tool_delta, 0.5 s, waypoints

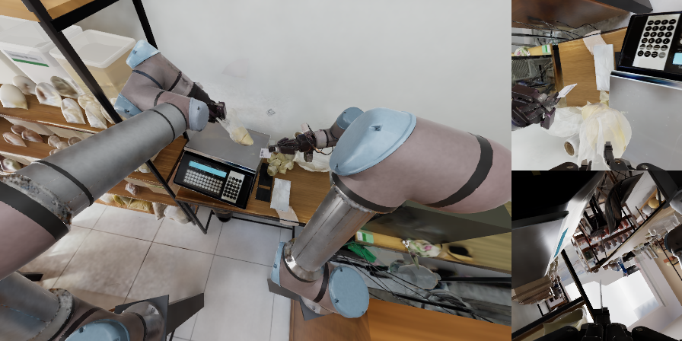R 114 550 454, -97 17 -16, 7 -47 -88, 1. L -69 474 504, 67 74 8, -74 63 24, 2. Camera 884, 8 84 53, 100 -9 0

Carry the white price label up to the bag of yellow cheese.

R465504513488498499499 L514507495508492483498
